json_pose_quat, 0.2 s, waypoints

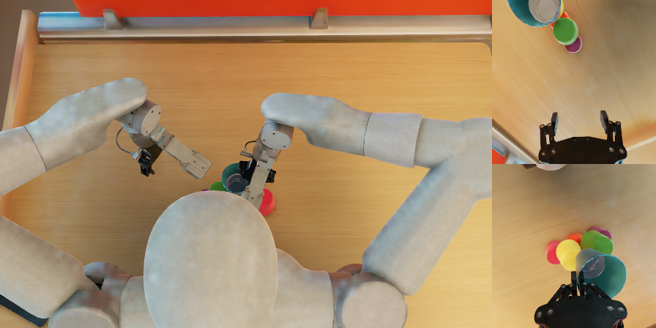R 276 -46 257, -21 20 -96, 27 95 14, 3. L 324 169 321, -1 0 -100, -86 50 1, 70. Camera 15 -26 1257, 29 -1 -96, -1 -100 0
{"right": {"position": [0.276, -0.046, 0.257], "rotation": [0.117, -0.128, -0.981, -0.087], "gripper": 0.003}, "left": {"position": [0.324, 0.169, 0.321], "rotation": [0.003, 0.499, -0.867, -0.002], "gripper": 0.070}}

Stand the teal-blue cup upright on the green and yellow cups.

{"right": {"position": [0.271, -0.040, 0.256], "rotation": [0.120, -0.127, -0.981, -0.089], "gripper": 0.000}, "left": {"position": [0.325, 0.172, 0.323], "rotation": [0.002, 0.499, -0.867, -0.001], "gripper": 0.071}}
